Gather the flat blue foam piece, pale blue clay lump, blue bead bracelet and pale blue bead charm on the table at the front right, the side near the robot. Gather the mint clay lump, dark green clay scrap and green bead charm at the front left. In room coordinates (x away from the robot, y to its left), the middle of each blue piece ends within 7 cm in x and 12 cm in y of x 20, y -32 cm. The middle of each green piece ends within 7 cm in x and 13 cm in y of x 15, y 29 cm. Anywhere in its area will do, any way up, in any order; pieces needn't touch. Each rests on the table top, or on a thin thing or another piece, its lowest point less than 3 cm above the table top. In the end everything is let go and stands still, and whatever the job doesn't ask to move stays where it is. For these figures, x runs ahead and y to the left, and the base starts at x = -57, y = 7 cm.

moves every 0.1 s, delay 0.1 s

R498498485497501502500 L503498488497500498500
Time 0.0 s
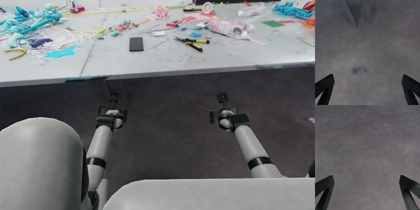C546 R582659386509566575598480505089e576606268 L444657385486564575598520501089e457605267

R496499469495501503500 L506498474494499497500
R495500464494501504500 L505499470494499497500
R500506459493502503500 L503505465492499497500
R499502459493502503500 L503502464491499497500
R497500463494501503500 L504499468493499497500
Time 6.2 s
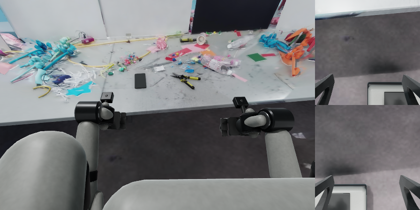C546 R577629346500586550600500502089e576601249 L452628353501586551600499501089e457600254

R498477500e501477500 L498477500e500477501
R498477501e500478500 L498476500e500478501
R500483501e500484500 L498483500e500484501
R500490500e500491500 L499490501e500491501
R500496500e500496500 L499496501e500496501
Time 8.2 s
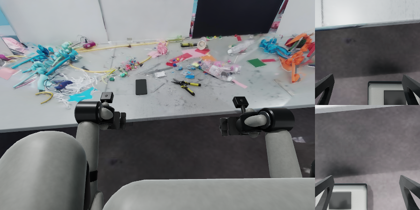C546 R579636351499586550600500502089e578609254 L454636358500586551600499501089e459608260

B520499502
B520499502
B520499503
B520499502
B519499502
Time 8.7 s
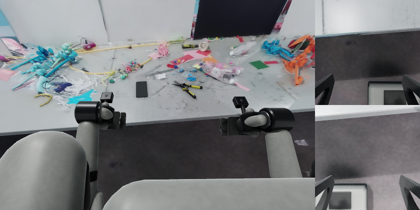C546 R576635344500586550600500500089e573608247 L451635353501586551600499499089e455607255

B519499502
B519499502
B519499502
B520499502
B520499502
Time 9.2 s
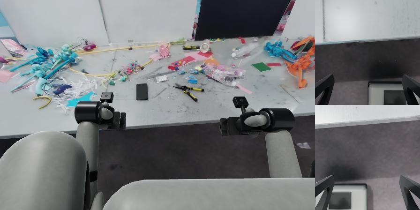C546 R580635349499586550600500501089e578608252 L455635357501586551600499500089e460607259

B520499502
B520499502
B519499502
B519499502
B519499502
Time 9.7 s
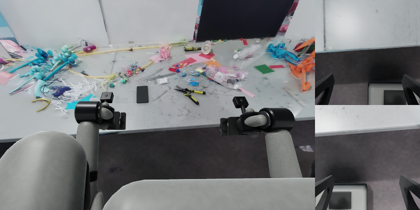C546 R577635347499586550600500501089e575608250 L452635355500586551600499500089e457607256

B519499502
B520499502
B520499502
B520499502
B520499502
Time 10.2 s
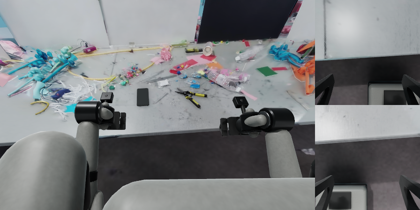C546 R575637344500586550600500500089e573609247 L451637353501586551600499499089e454608255

B519499502
B519499502
B519499503
B519499502
B520499502
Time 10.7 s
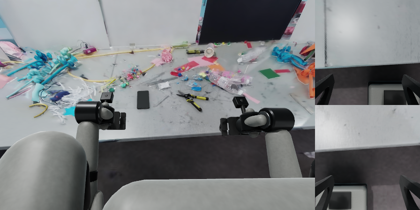C546 R581637345499586550600500501089e580610247 L456637352500586551600499500089e461609254

B520499502
B520499502
B520500502
B519500502
B519500502
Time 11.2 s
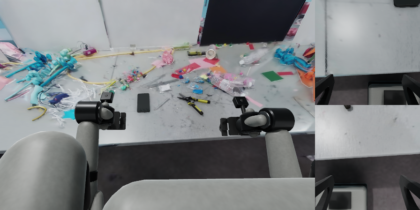C546 R576634346499586550600500501089e575607249 L451634353500586551600499501089e456606255

B519500502
B519500502
B520500502
B520500502
B520500502
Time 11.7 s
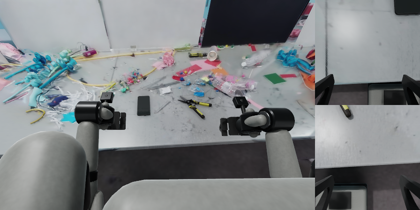C546 R576638346499586550600500501089e574611249 L451638354501586551600499500089e455610256

B520500503
B519500502
B519500502
B519501502
B519501502
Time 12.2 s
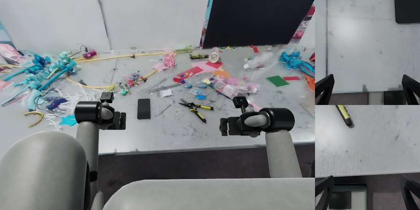C546 R578636346499586550600500502089e577609249 L453636353500586551600499501089e458608255

B520501502
B520501502
B520500502
B520500502
B520500502
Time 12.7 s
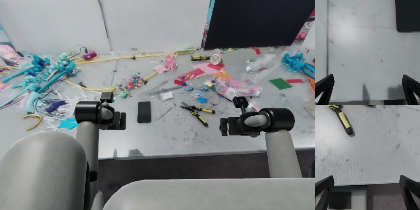C547 R580639343499586550600500501089e579612246 L456639351500586551600499500089e460611253

B519501502
B519501502
B519501502
B519501502
B520500502
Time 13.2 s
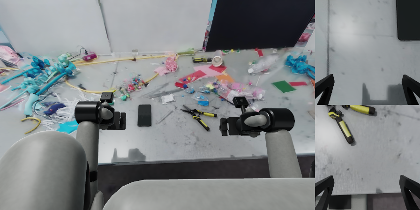C546 R577637346498586550600500504089e578610249 L452637351499586551600499503089e459609253

B520500502
B520500502
B520501502
B520501502
B519501503
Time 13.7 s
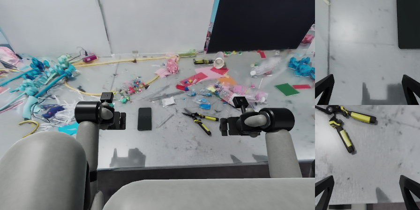C546 R577635345499586550600500502089e576607248 L452635352500586551600499501089e458606254

B519501503
B519500502
B520500502
B520500502
B520501502
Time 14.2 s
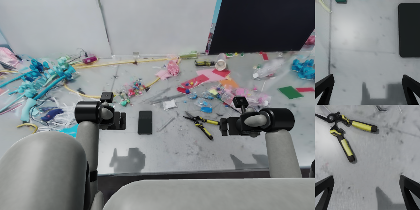C547 R575638344499586550600500502089e574611247 L450638351500586551600499501089e456610253

B520501502
B519501502
B519501502
B519500502
B520500502
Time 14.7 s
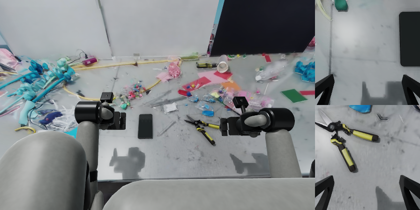C546 R577635348499586550600500502089e576608251 L452635355500586551600499501089e457607257

B520500502
B520501502
B520501502
B519501502
B519501502
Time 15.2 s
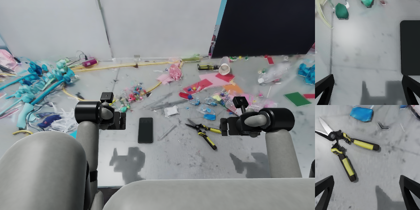C546 R577634346499586550600500501089e576607249 L453634353500586551600499501089e457606255

B519500502
B520500502
B520500502
B520501502
B520501502
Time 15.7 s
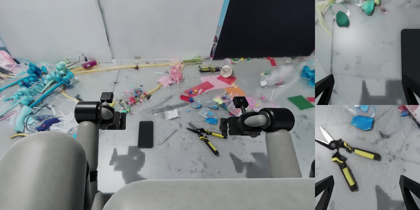C546 R578636348499586550600500501089e577609251 L454636356500586551600499501089e458608257

B519501502
B519501502
B519501502
B519500502
B520500502
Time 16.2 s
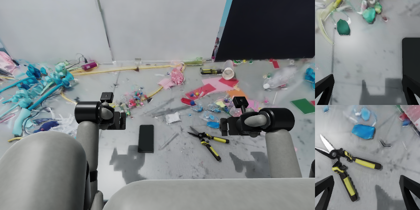C546 R573634344499586550600500502089e572607247 L448634351500586551600499501089e453606253

B520500502
B520501502
B520501502
B520501502
B519501502
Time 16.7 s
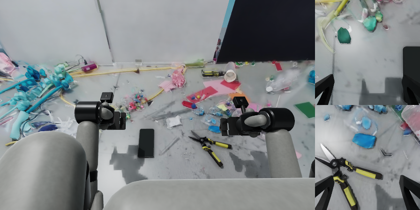C547 R574637346499586550600500501089e573610248 L450637353500586551600499500089e454609255

B519500502
B519500502
B520500502
B520501502
B520501502
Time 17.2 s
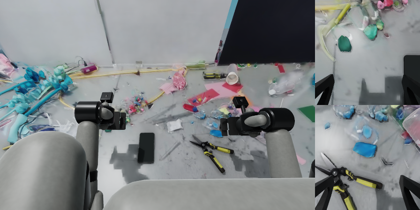C546 R575635346499586550600500501089e574607249 L450635354500586551600499500089e455606256

B520501502
B520501502
B520500502
B520500502
B519500502
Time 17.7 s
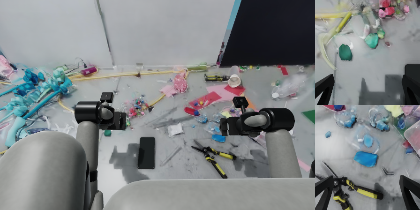C546 R576634346499586550600500501089e574607249 L451634354500586551600499500089e456606256

B519501502
B519501502
B519501502
B520501502
B520500502
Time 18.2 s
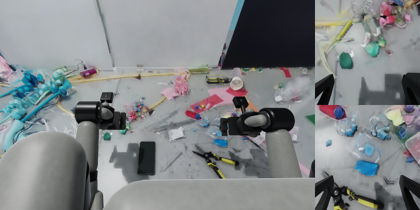C547 R574637343499586550600500501089e573610246 L450637351500586551600499500089e455609253

B520500502
B520500502
B515501502
B510501501
B505501501
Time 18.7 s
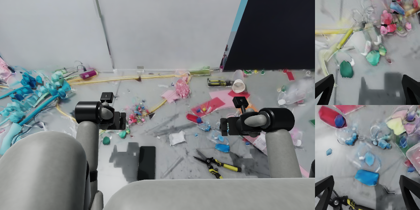C546 R577632345499586550600500502089e576605248 L452632352500586551600499501089e457604254

hold
hold
hold
R497503503499491498460 L501503501499503501462
R495506506498483497460 L502506502497507501462
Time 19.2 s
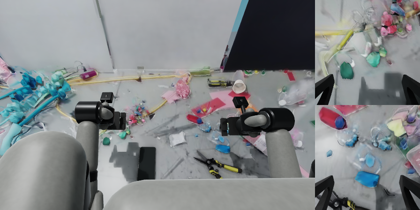C546 R576632345498586550600500503082e578604248 L452632352500586551600500501083e456604254

R495508508497479497462 L502508503496509502475
R496507509497480497482 L502505506498510501500
R496507509498480496500 L503505506498510501500
R497507509498480496500e546459517 L501507505497509501500
R497507508497480496500e543455521 L502507505497510501500
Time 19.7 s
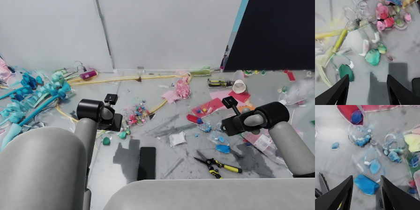C546 R572637349486589544593497537037e597593253 L453637353505589545599502487049e448600256

R502506509497480495500 L502506505497510501500e474481509
R501504511498480496500 L502505505497510502500
R501505511498480496500 L499505505498509503500
R500504511499480496500 L499505506498509502500
R499503512499481496500 L500506505497509501500
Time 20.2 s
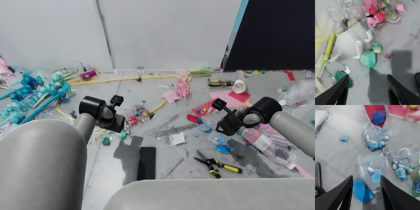C546 R569642352476592532574496567037e611574264 L455642354511592538595501470049e438592260

R499503512499481497500 L499505505498509502500
R497504512498480497500 L499504506498509502500
R496505511498480497500 L499506505498509502500e484475515
R496505512498480497500 L498505506498509502500e486475516
R492504511498480498500 L497504506498508502500
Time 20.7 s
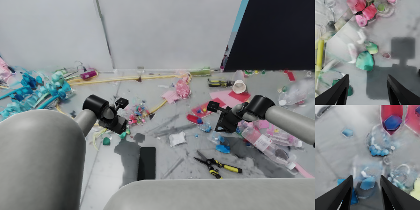C546 R569647356473594519546495589037e611566272 L457647355515594531589500455049e431584266

R493505511498480497500 L498504508498509502500
R494505510498482498500 L499504506498509502500
R494504508498484499500 L498502506498507502500
R495503506499487499500 L497500506499505501500
R496501503499493499500 L499499505500503500500
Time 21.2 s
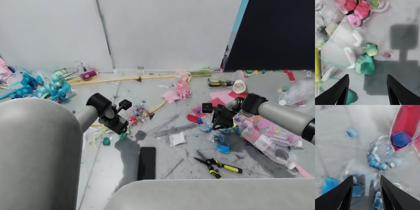C546 R567650360472596507517497599037e606565279 L457650357516596524583500444049e428577272

R496502502499493499500 L500500503500504501500
R496503503499490498500 L500503502499505501500
R497505504498489498500 L500503503499505501500
R495503504498490499500 L498501505499504501500
R496500503499495500500 L500498504
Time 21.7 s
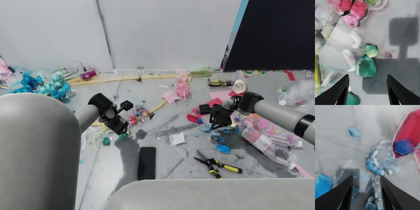C546 R565652362474597501502499600037e603565283 L457652357517596521579499438049e428574274

R498499501 L500497503
L502497502
L502498502
L501498502
L502498502
hold
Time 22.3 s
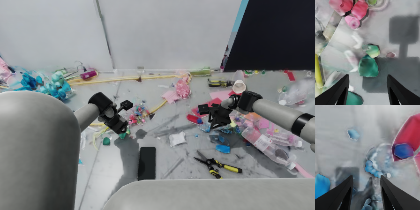C546 R565652362474597500499499600037e602565284 L457652358517597520578500437049e428573275

hold
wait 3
R498508503 L500508499
R497516505 L500516499
R495518504 L501518497
R495513504 L502515496
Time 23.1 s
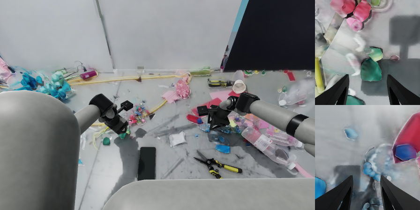C546 R564656363475597499498500600037e600567285 L457655359516596521578501437049e430574276

R497510503 L502513496
R499508503 L500512497
R500508502 L501510498
R500508502 L501510497
R500507502 L501509497
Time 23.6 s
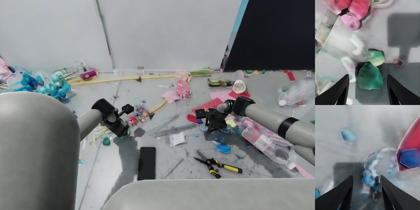C546 R563661363474597498498501600037e596570286 L457660359517596521578500437049e432576276

R500507502 L500510497
R500506503 L500509497
R500503503 L501506497
R499500502 L501503497
R500498503 L500502498
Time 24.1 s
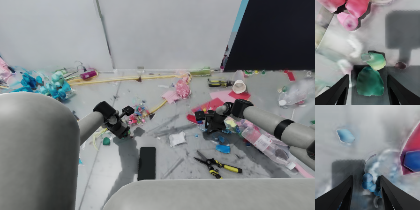C546 R563664363474597498498502600037e594572287 L457663359517596521578500437049e433577276

R501499502 L500502497
R501499502 L500501497
R500499503 L501501498
R500499502 L499501497
R501498501
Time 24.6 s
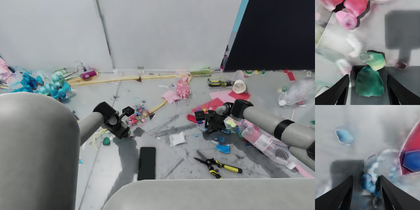C546 R563664364474597499498501600037e594572287 L457663359517596521578500437049e433578276

hold
hold
R498499501
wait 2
R501498500
R501499500500500500495 L501499501500500500495
R500499500500500500495 L500499501500500500495
R500499500500500500490 L500498501500500500490
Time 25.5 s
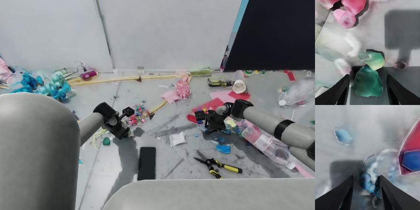C546 R563665364474597499498500600034e594572287 L457664358517596520578500437047e433578276

R500499500500500500490 L500498501501500500490
R500499500500500500490 L500498501501500500490
R500499500500500500490 L500499499500500500490
R500498500500500500490 L500500499500500500490
R500498500500500500491 L500499500500500500490
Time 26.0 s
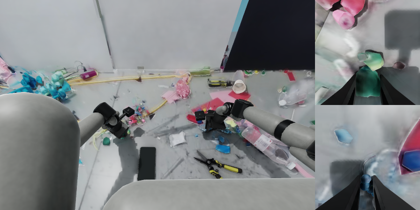C546 R563665364474597499498500600015e595571287 L457664358517596521578500437028e432577276

R499474500500500500493 L500474500500500500490
R499449500500499500494 L500450500500500500495
R502458502500499500495 L496460502501500501495
R508484501500500499505 L491481506502499502495
R505504494 L495498501500499501505
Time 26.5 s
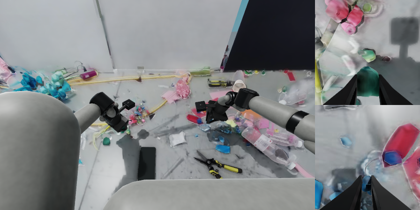C546 R562650367473596503497496600012e600566286 L459651359518596522577501436027e429574275

R501506491 L499502496
R501502495 L499501497
R501501496 L499501498
R500501497 L499501498
R500500498
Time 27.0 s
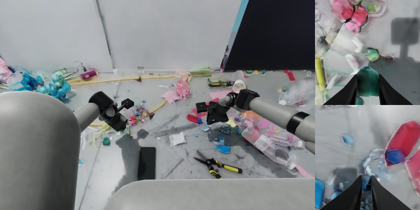C546 R562651365473596501497498600012e601566285 L458651359517596522577501436027e428573275

hold
hold
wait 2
R510500489500502500500 L499499490500503500500
R520500478500503500500 L498499481500506500500
R529500472500504499500 L498500475500507500500
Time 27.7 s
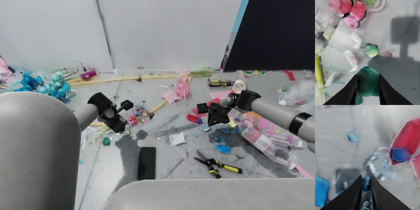C546 R564651362473596500499500600012e602565283 L457651356517596521576500435027e427572273

R530501472501504499500 L499500476500507500500
R528499474501504499500 L499499477500507500500
R527500473501504499500 L498499477500507500500
R527499474501504499500 L498498477501508500500
R527499473501503499500 L498499476501508500500
